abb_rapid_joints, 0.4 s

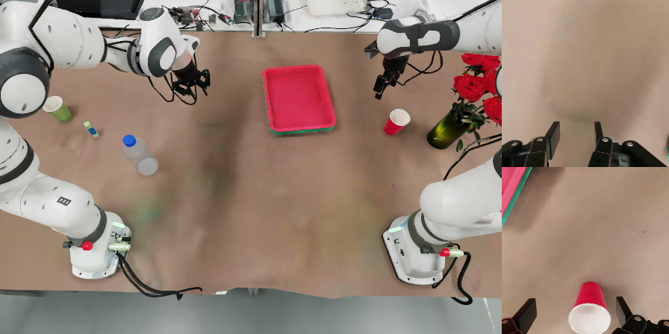R joints -3 9 12 -124 -7 120 -32, 496 -467 161, -18 -10 -98, 70 -71 -6, 88. L joints -17 10 -14 -128 -12 145 -38, 487 217 148, 4 -21 -98, 29 -93 21, 42. Camera -239 5 1034, 43 2 -90, 2 -100 -1
T_ROB_R: MoveAbsJ [-2.8,8.6,11.5,-123.8,-6.8,120.4,-31.6], vmax, fine, tool0;
T_ROB_R: g_MoveTo 87.6;
T_ROB_L: MoveAbsJ [-17.5,9.7,-14.3,-128.1,-11.7,145.0,-38.2], vmax, fine, tool0;
T_ROB_L: g_MoveTo 42.0;

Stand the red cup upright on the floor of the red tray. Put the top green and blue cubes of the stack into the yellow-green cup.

T_ROB_R: MoveAbsJ [-3.2,2.0,11.0,-132.7,-13.9,122.7,-38.7], vmax, fine, tool0;
T_ROB_R: g_MoveTo 87.2;
T_ROB_L: MoveAbsJ [-13.8,-0.7,-11.6,-138.8,-12.8,143.3,-33.3], vmax, fine, tool0;
